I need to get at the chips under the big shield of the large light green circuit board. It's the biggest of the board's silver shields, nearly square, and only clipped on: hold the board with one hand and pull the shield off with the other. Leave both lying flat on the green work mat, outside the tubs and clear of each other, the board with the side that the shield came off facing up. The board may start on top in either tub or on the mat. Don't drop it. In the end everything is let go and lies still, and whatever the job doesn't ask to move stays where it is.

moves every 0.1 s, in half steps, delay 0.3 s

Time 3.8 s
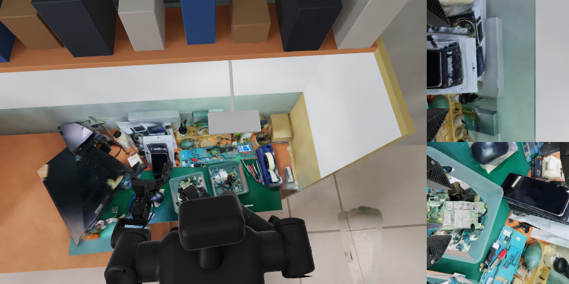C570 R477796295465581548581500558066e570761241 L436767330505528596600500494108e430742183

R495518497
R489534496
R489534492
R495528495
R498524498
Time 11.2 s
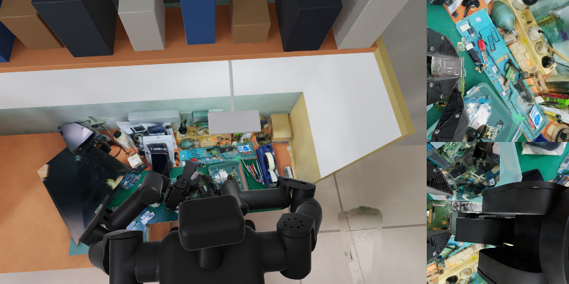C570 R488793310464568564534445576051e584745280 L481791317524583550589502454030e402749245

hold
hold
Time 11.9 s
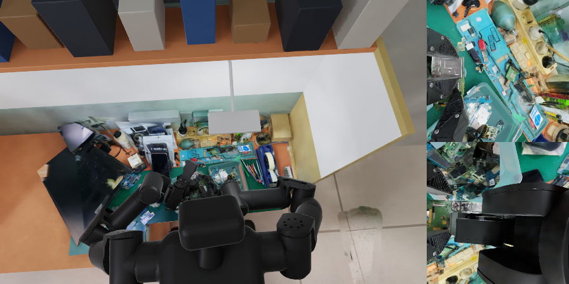C570 R488793310464568564533445576051e584745280 L481791317524584550589502454030e402749245

R504502503 L491468482
L478462486e466474506
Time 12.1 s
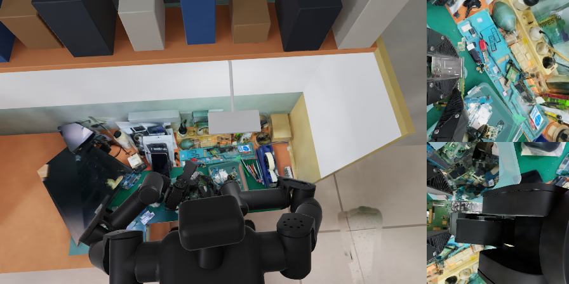C570 R488793309464568564534445577051e584745280 L480790316523584549589502454030e402748245

L483472495e472478507
L489488502
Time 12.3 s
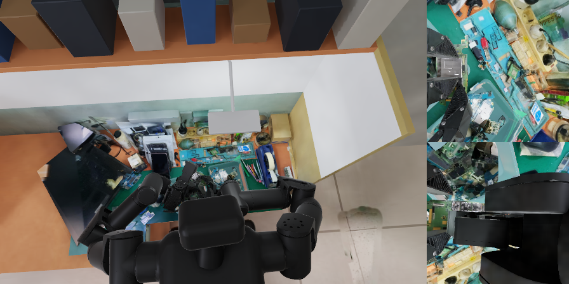C570 R487793309464567564534445577051e584745280 L480787313525584548588501453030e400747245

L495498503
L495498503
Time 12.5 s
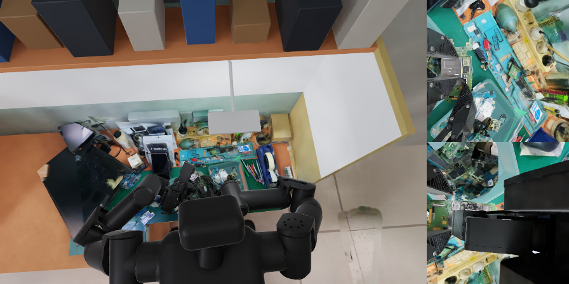C570 R487793309464567564534445577051e584745280 L479785312525584548589501454030e398746245

L495498503
L497498504
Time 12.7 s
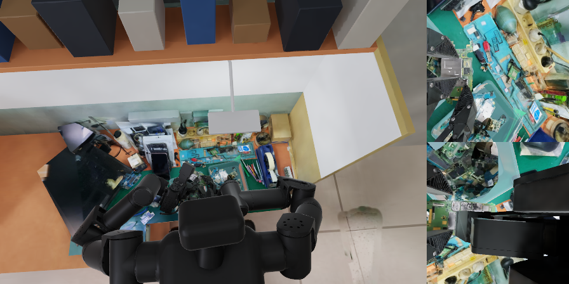C570 R488793310464567564534445576051e584745280 L479784312525584549589501453030e397745245

L497498504
L495498503
L495496505
L495496505
L495498505
L495498505
L495498503
L495498503
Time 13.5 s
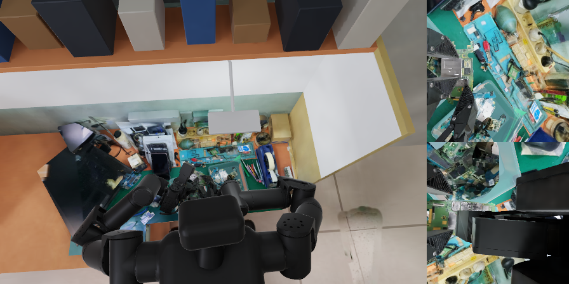C570 R488793310464567564534445576051e585745279 L479784312525584549589501454030e397744245

L495498503
R527500487498508502500 L482504490497506505490
R556502474495518503500 L468508475492514511490
R567506462493520505500 L463510472491516513490
R567506462493520505500 L460512476491514513490
R568504465493520505500 L461512472489516512490e457450520
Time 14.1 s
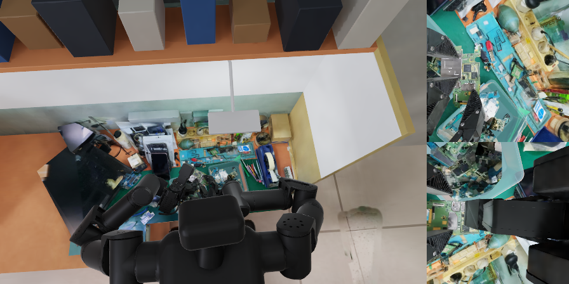C570 R493793308468567566539446574051e588745276 L476785309525586544586502449030e395743246

R568504465493520505500 L463512472489516512490e457446522
R569504469491516506500e565476440 L460510474491516513490
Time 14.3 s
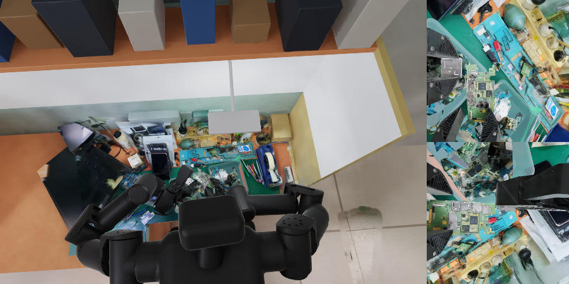C570 R498793306470568567544447573051e592745272 L474786306524588541584503445030e392740247

R571504471486510507500e578454444 L463510470491516513490
R573502472484508509500 L461512472491516513490
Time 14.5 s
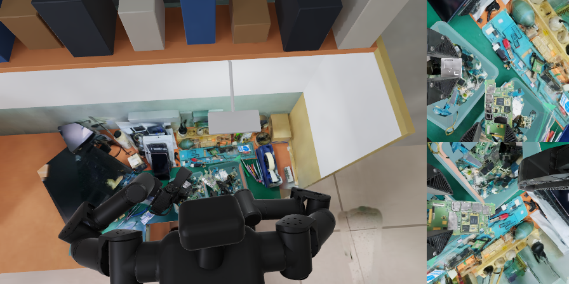C570 R507793302475569568551450570051e599743266 L469788302522591535579504439030e388735249

R574502478486504509500 L463512472489516512490e476458518
R575502480486502509500 L463512472489516512490e476454520
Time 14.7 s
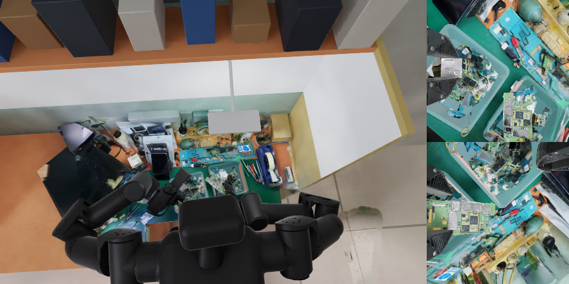C570 R514794300476571566555454570051e607738262 L466789299521593530575505434030e386732250

R578504479484502509500 L460510476491516513490
R576504478482502511500 L463510472489516512490
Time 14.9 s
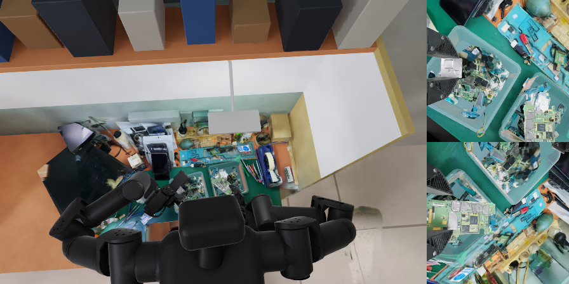C570 R521794298474573563558460571051e615730258 L463790295519595525571504430030e384729251

R577504481482502511500 L463512470489514512490
R579504481484502509500 L461512472491514513490e487470512
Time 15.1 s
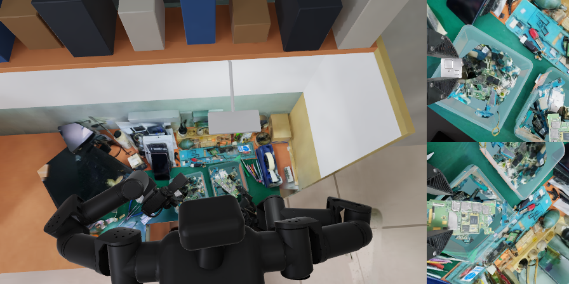C570 R528794297471575559560467573051e623717256 L459791292516596521566505425030e382725253

R581506481484504507500 L461512472491516513490e487466514
R584508480482504507500 L462510474491518513490
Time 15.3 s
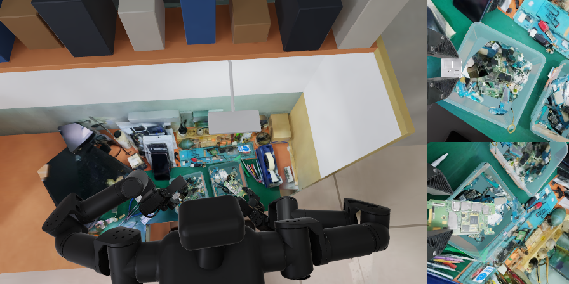C570 R535794295467577554562474574051e628704253 L456793289514598516562504422030e381723254

R581506481484502509500 L465510471490518510490
R553506488491502504500 L476506485495508507490
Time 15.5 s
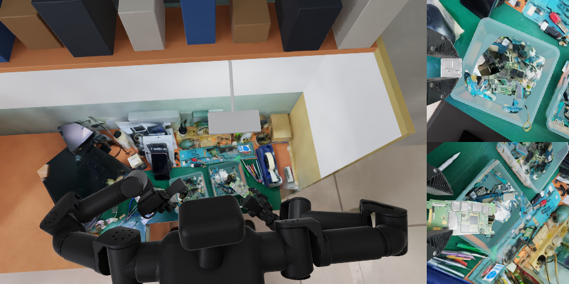C570 R542794294465579550564481575051e631691251 L452794285510599511557504418030e380721255

R554510486489502504500 L478512487494508509490e497480516
R556510483484502511500 L472518478490514510490e499480524
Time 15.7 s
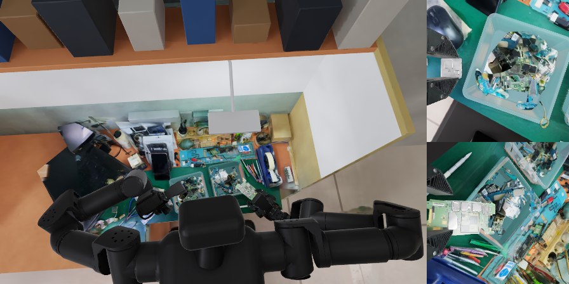C570 R547794293462580547564486575051e631684250 L450795283508599508553503415030e380720256

R572516486484504507500 L467518479491516513490
R551538490491502504500e498500510 L476534487496508507490
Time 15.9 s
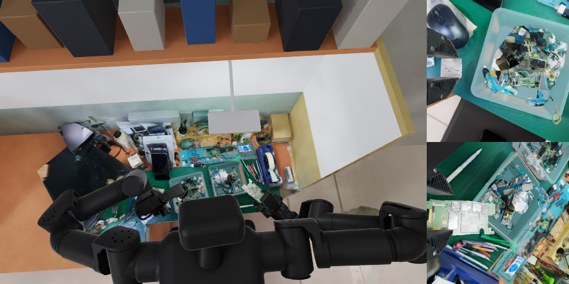C570 R553794291460580543565492576051e631675249 L448796280505600504549501413030e380719257

R530558492e506538513 L486550489498504502490
R512548490 L490538488e496500489
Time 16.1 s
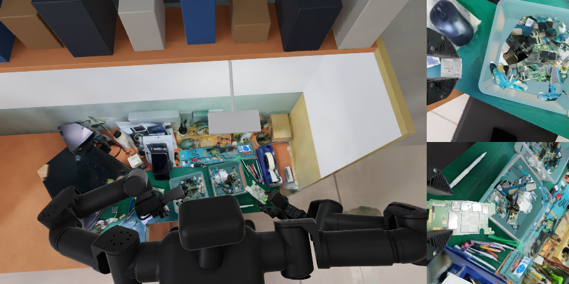C570 R560796290458582539566498575051e630672249 L444798277501600501544500410030e380718259

R500540492 L495530493
R495540495 L498532502
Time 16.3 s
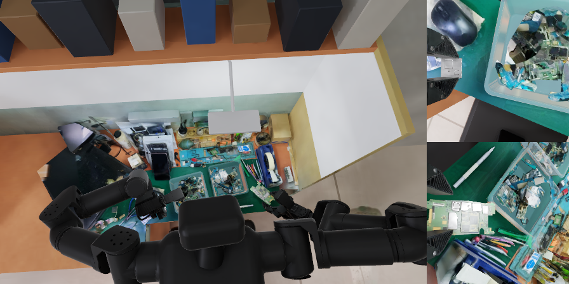C570 R564801290458582539566498575051e630673249 L443804277500600500543500410030e380719258

R495540495 L500532498
R497532495 L500528498e502494511
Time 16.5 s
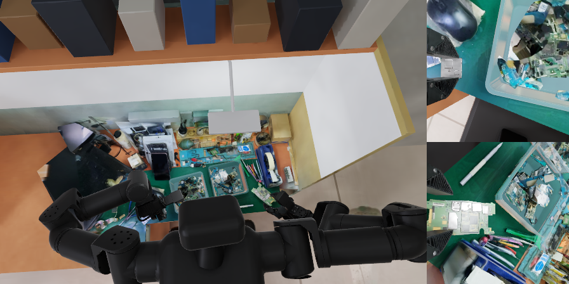C570 R565805290458582539566499575051e631678250 L442807276500600500542500409030e380719257

R497526495 L500522498e499486516
R497522495 L493516503
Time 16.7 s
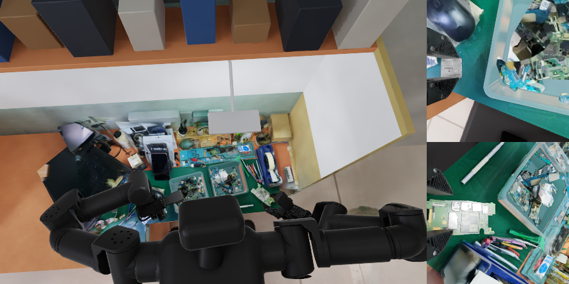C570 R565809290457582539566499575051e631681250 L442810276500600500542500409030e380720257

R495514495 L495510503
R495512493 L497510504
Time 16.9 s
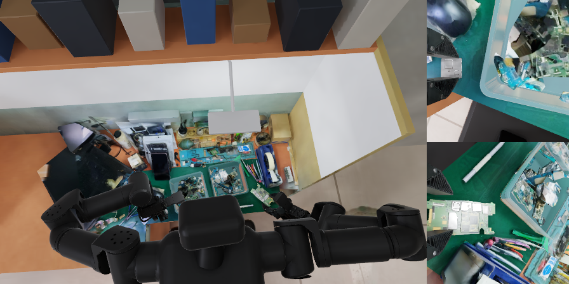C570 R565811290457582539566499575051e631683250 L443812276501600499542499409030e380720257

R495514493 L497512504e501490515
R497516495 L498514500e501486516
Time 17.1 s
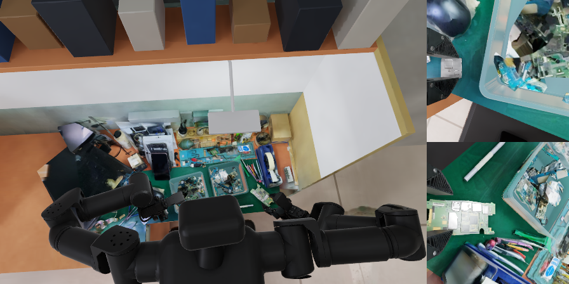C570 R565813290458582539566499575051e631685250 L443813276501600499542499409030e380719258

R497516495 L493512505
R495512495 L495510505
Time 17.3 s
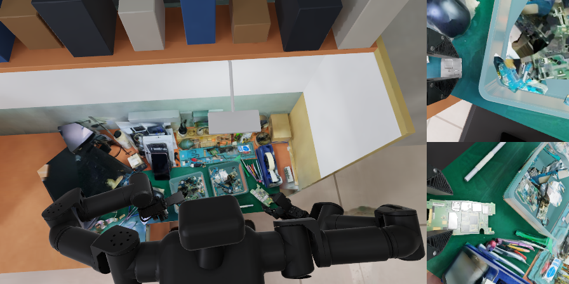C570 R565813290457582539566499575051e631686250 L443814276501600499542499409030e380719258

R495506495 L497504504
R495504495
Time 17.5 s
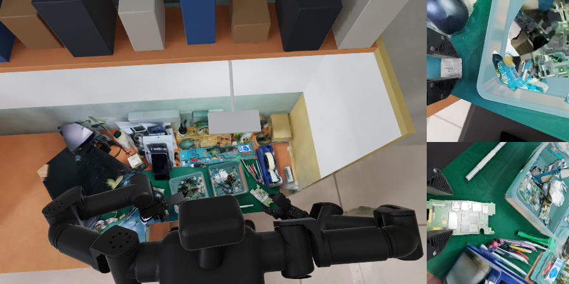C570 R565815290458582539566499575051e631688250 L443816276501600499542499409030e380718260

R497504495
R497502495
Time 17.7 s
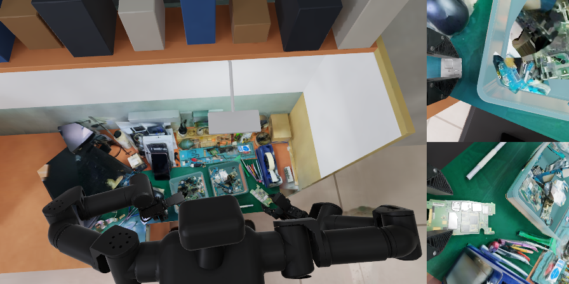C570 R564816290457582539566499575051e631689250 L443817276501600499542499409030e380717260

R497502493
R497502493
R497502495
R497502495
R497502495
R497502495
R497502495
R499502496
R499502496
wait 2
R500500498498502502514 L500500500500500500516
R500500498498502502512 L500500500500500500516
R500500500500500500510 L500500500500500500514
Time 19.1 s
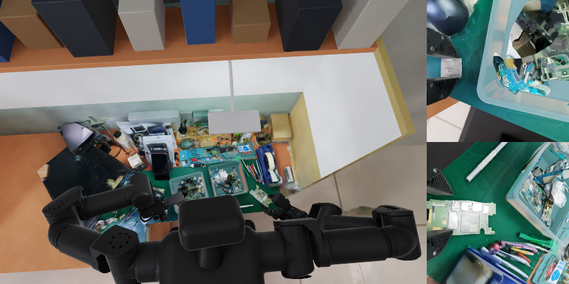C570 R564816289457582538566499575051e631689250 L442817276500600500542499409030e380717260

L500500500500500500506
hold
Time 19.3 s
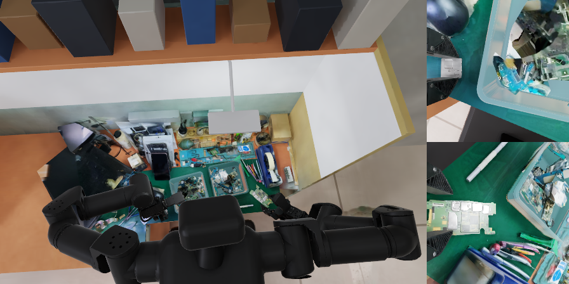C570 R564816289457582538566501575059e631689250 L442817276500600500542499409039e380717260

hold
hold
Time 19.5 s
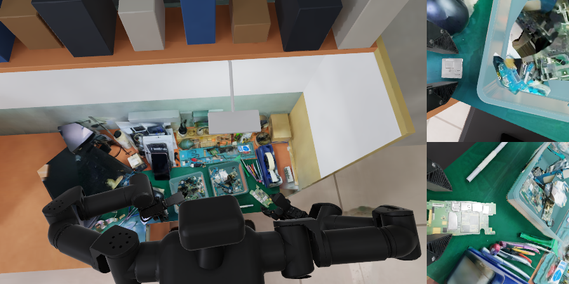C570 R564816289457582538566500575062e631689250 L442817276500600500542499409044e380717260

hold
R502484498 L500486500
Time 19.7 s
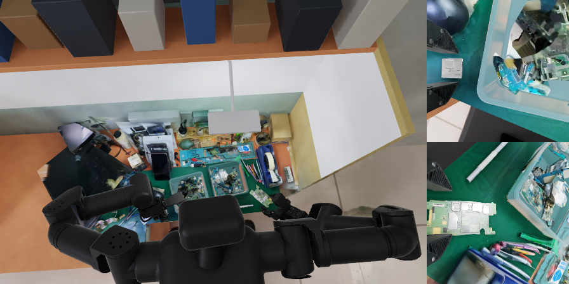C570 R564816289457582538566500575062e631689250 L442817276500600500542499409044e380717260

R507468495 L500470500
R513440488 L501442504
R518422483 L501422504
R520412482 L500414508e490452518
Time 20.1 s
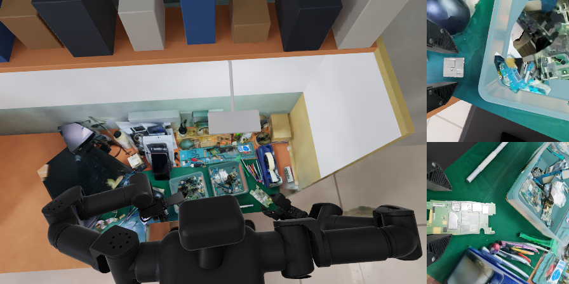C570 R565813289457582538566500575062e631685250 L442814276500600499543499410044e380716260

R520412482 L500414508e490446520
R513448488 L498448510
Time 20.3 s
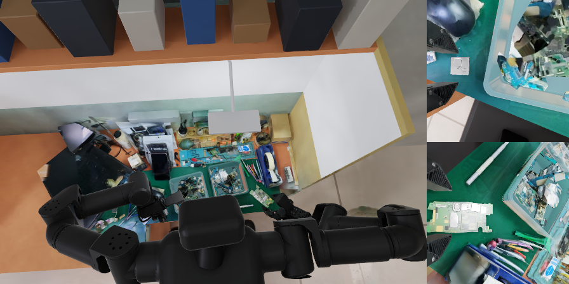C570 R566806287457582538566500575062e631677250 L442806275500600498543498410044e379713261

R505484495 L498484508
hold
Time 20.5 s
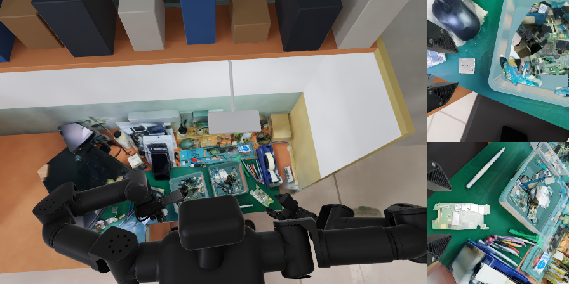C570 R568797286457582538566500575062e629668249 L443798275501600498543498410044e378709262

hold
hold
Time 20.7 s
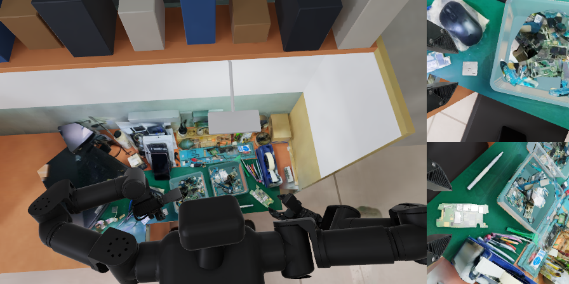C570 R569795285457582538566500575062e628664249 L443796276501600500543499410044e377707263

hold
hold
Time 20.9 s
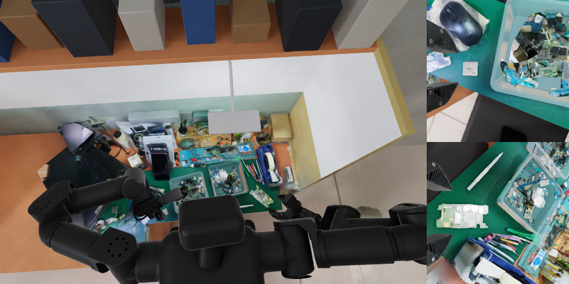C570 R569795285457582538566500575062e628664249 L443796276501600500543499410044e377707263

hold
hold
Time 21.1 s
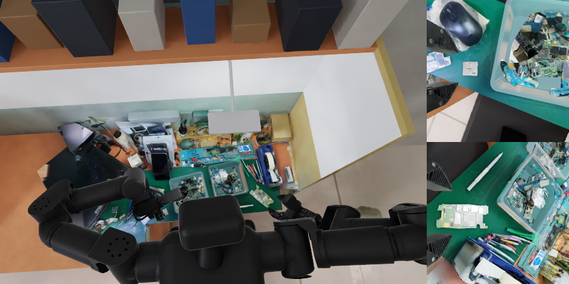C570 R569795285457582538566500575062e628664249 L443796276501600500542499409044e377707263

hold
hold
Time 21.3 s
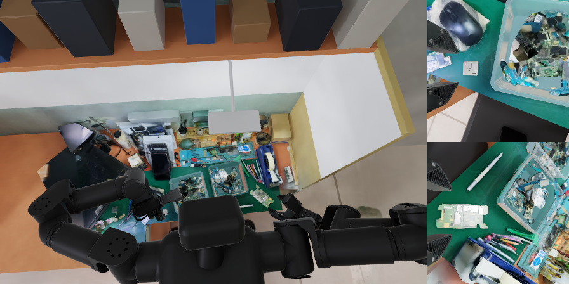C570 R569795285457582538566500575062e628664249 L443796276501600500542499409044e377707263

hold
hold
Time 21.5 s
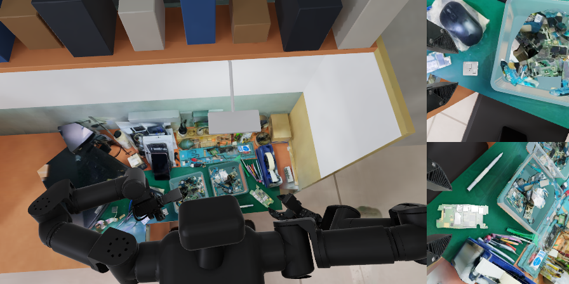C570 R569795285457582538566500575062e628664249 L442796276501600500542499409044e377707263

hold
hold
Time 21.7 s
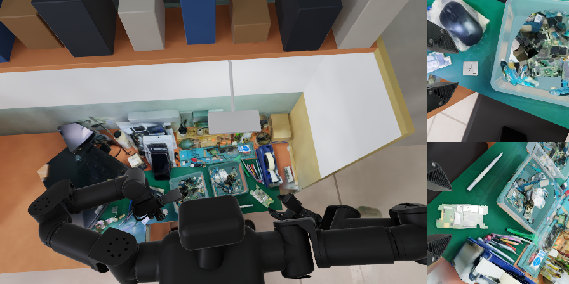C570 R569795285457582538566500575062e628664249 L442796276501600500542499409044e377707263

hold
hold
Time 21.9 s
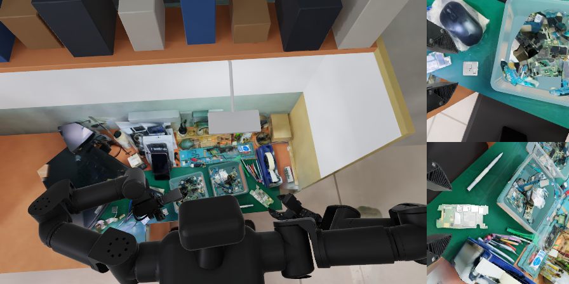C570 R569795285457582538566500575062e628664249 L442796276500600500542499409044e377707263

hold
hold
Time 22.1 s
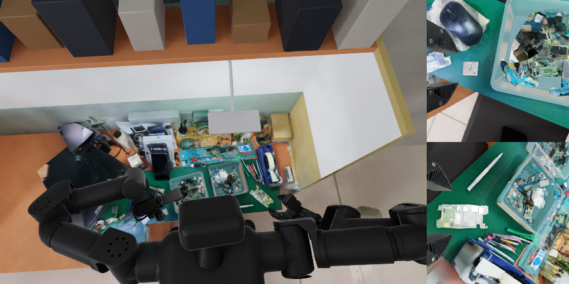C570 R569795285457582538566500575062e628664249 L442796276500600500542499409044e377707263

done
